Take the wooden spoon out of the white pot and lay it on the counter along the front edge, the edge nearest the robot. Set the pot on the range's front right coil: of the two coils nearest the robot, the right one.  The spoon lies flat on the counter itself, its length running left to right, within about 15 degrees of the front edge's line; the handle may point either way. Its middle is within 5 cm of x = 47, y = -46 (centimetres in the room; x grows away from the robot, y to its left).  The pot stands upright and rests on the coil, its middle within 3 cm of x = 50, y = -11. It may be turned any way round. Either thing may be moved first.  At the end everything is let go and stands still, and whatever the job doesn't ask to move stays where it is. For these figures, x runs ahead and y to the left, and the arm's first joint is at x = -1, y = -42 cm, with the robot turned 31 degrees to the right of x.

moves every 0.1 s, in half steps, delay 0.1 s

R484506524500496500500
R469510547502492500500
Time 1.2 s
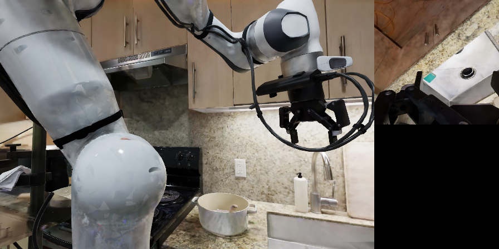C498 R579513363516598508456500590089e457434313

R442520586502484502500
R421526616506476501500
R407528636508470501500
R400528641510466501500
R399528639510462503500
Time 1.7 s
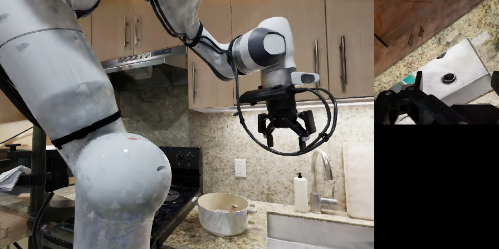C498 R566518384512599512442497582089e457434313

R401526635510458503500
R405528632510454503500
R409530634509452505500
R411532636509452505500
R414534639509454507500
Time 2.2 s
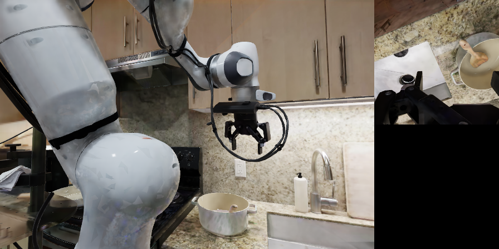C498 R546523409504598518422492563089e460433314

R418532643507456507500
R420528647507458505500
R428526640505464506500
R435524633505470506500
R453518607504478504500
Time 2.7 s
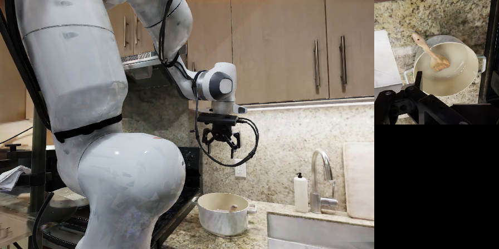C498 R529529433496598521410487542089e467432322

R467512588504484504500
R484504558504490502500
R496498537504494502500
R502494522504496502500
R503492514
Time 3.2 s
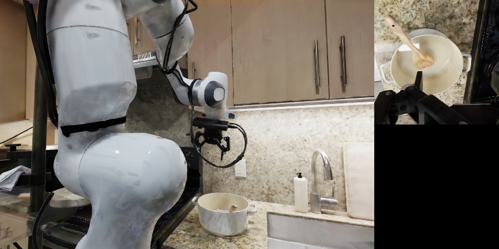C498 R524532442493598520408486536089e471433329

R501492512
R501494512
R501494510
R503494510
R503494510
R503494510
R503494510
R503494510
R503494510
R503496508
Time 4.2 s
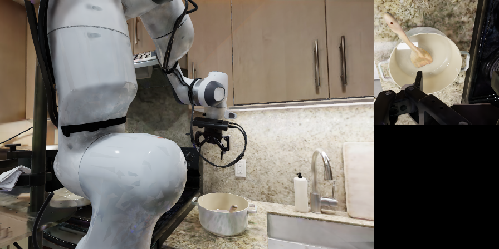C498 R524531443493597522408485535089e472433329

R502500504
hold
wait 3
R493520509498490496495
R482542518495480494495
R467570529489462489487
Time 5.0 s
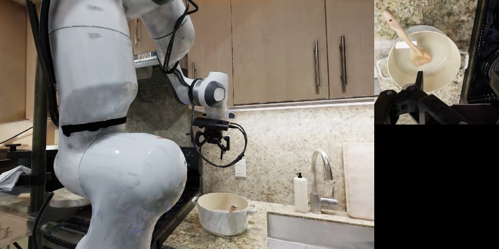C498 R524532444492597521406486532084e473433332

R458590538484448485491
R460598540482438480484
R466596540484434478491
R478592536485432475484
R483588532487432475491
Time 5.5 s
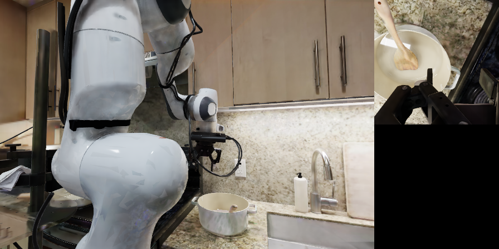C498 R516549450497599510400497497062e477435342

R489590529489430473491
R491594527491430473500
R496598524493436475500
R498600522496442478500
R504586516498456484500
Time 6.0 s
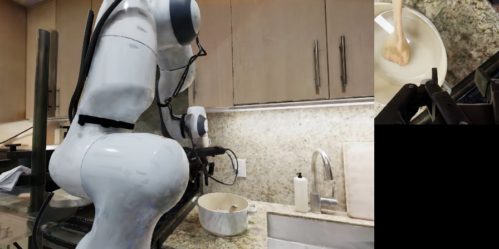C498 R514567455508599506410510457053e482439353

R503572510499470488500
R502542504499482492500
R504518500501490492500
R504500500501494494500
R504494498501496494500
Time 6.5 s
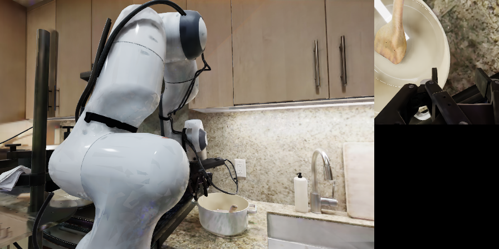C498 R514577457511599507417513446053e486443360

R502494496
R502494496
R502494496
R502494496
R502494496
R499494494
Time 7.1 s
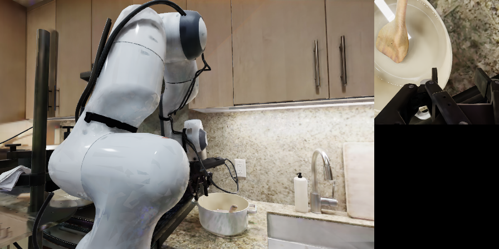C498 R515577457512599508418514445053e486443360

R499494494
R499494494
R499494494
R500524498
R502554500
R502574502
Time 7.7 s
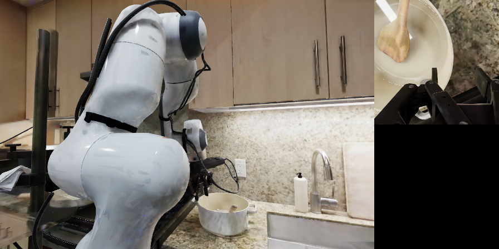C498 R515577457513599508419515444053e486444361

R505596506
R507606509
R509602513
R510598517
R512594521
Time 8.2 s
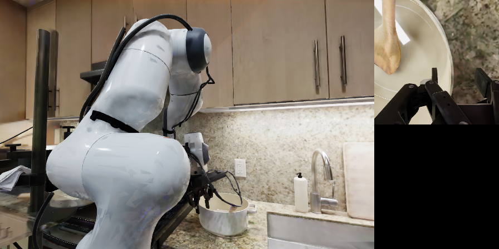C498 R516594456513599508419515444053e490450369

R510578521
R508562519
R506542518500504500460
R506526516500504500460
R503516514500504500460
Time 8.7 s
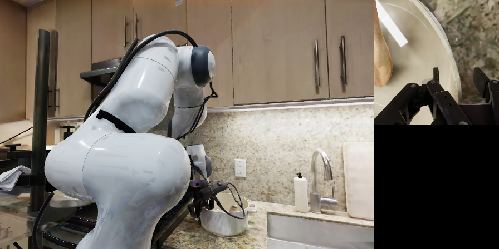C498 R517604457513599507418515444039e493456376

R503512512500504500460
R503512510500504500471
R501512508500502500481
R494514505500502500491
R494512505500502500493
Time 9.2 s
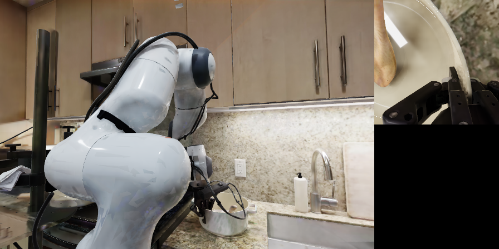C498 R518604458513599508418515444007e493456376

R502482524506502499493
R508454543514502497493
R511410549514502497493
R511366553516502494493
R513366551516502494493
R516330543514502495493
R517350530512502495493
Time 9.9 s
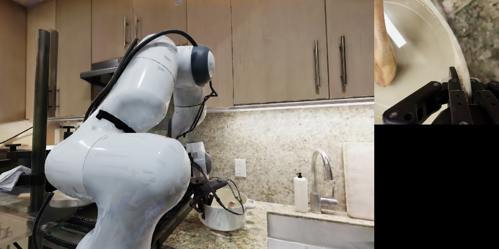C498 R518597462514599511418517445007e492454374

R518332520510500497493
R516360515510498497493
R508344499508482495493
R500330484508466495493
R498350484508470495493
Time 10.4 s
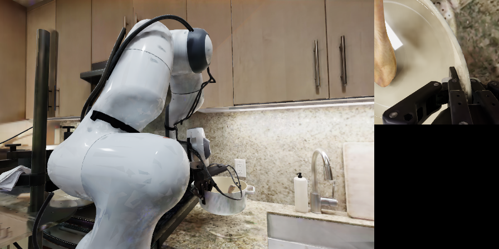C498 R518582463513599511421517441007e489447366

R474368481509466493493
R450390479509466493493
R434408479509464493493
R420420480510462495493
R418424484512460495493
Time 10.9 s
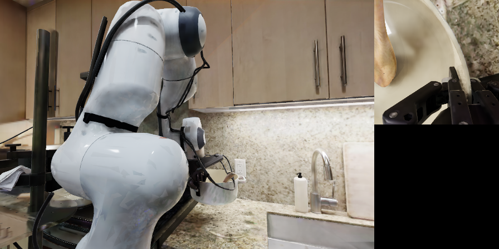C498 R508574457510599512435516425007e484441357

R431426491514464495493
R431426497515462492493
R428424501517458492493
R441424508519464492493
R433424509519460492493
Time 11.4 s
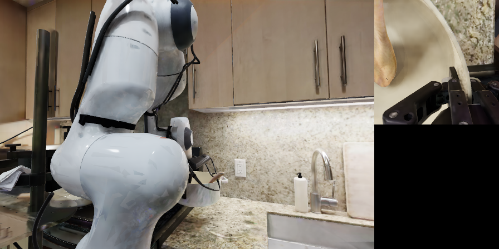C498 R493574451506599512456513411007e479438352

R429424509519454492493
R449424515519466494493
R448426519519462494493
R446426522521458494493
R440426524521450494493
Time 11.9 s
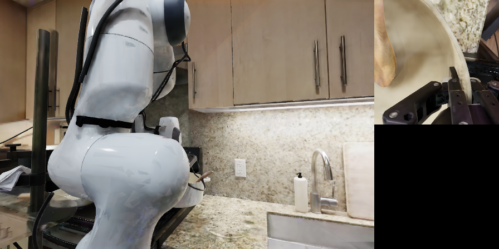C498 R480574448502599513479513403007e475437349

R434428527521446494493
R435428531521446494493
R437428536521446494493
R444430542522446496493
R448430545522446496493
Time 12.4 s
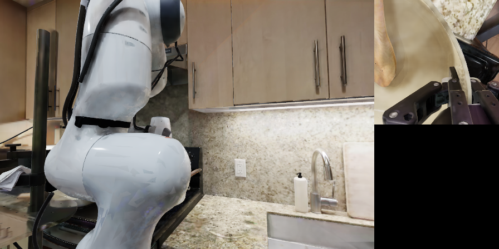C498 R467574447497599514513514402007e472436348

R457442551520446496493
R461454556520446496493
R478478563520446498493
R493500571518446500493
R500516560514462501493
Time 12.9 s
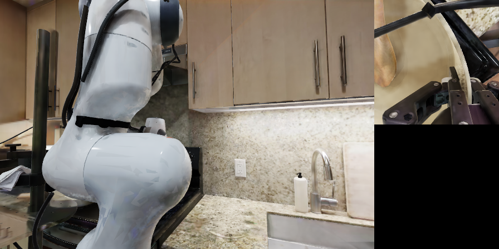C498 R462576447494599514547515413007e472437350

R503520550510480501493
R506514544508492501493
R507492548510498501493
R505478546512498501493
R504478536510500499494
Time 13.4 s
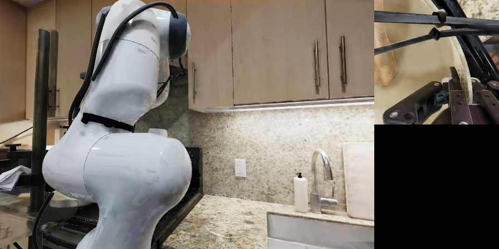C498 R462585446492599511555513417006e475440358

R503482526508500499494
R504488522506500499494
R504492516
R503496512
R505500508504500500494
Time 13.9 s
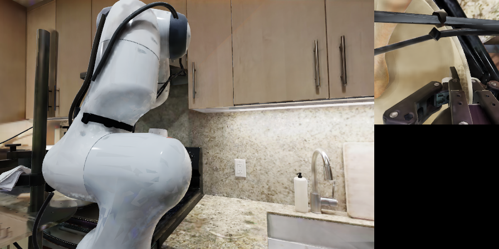C498 R462585446492599511555513418006e476440358

R504504504
R504504502502500500494
R504504502
R504504504
R504504504
R504504504
R504504504
R504504504
R504504504
R504504504
R504504504
R504504502
R504504502
R504504502
R504504502
R502502502502502502540
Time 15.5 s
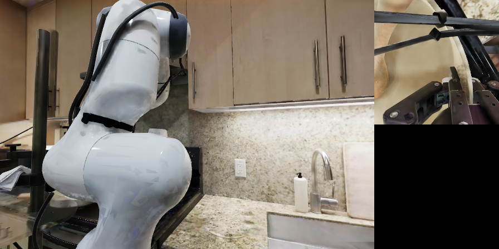C498 R462586446493599511556513418006e476440358

R502502502500502502540
R504498500500502500540
R500496496498502500536
R499468492498500500526
R501444488496500500517
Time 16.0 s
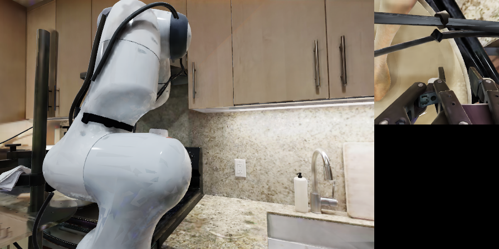C498 R463585447493599513555515418046e475440356

R504396481496500500508
R503358474
R506330479497514492500
R505320487498526484500
R503346514499544474500
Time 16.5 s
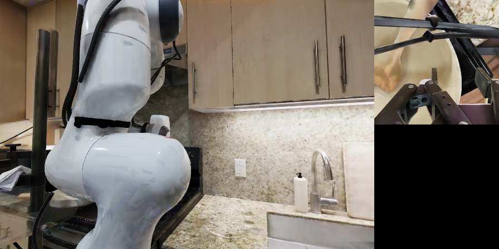C498 R466565448496599515551514415054e470436345

R506378538497554468500
R507424566492562465500
R509460588490566465500
R509486606489564471500
R506502618488560477500
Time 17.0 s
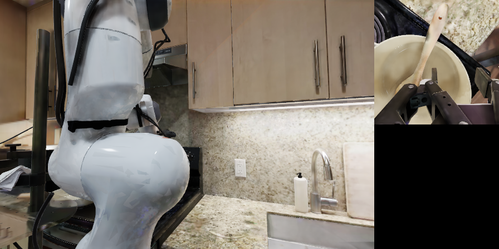C498 R469548457526596512522506403054e468436343

R503510606488548485500
R499510593489538491500
R492508559489526495500
R491500533492516499500
R489492513494510499500
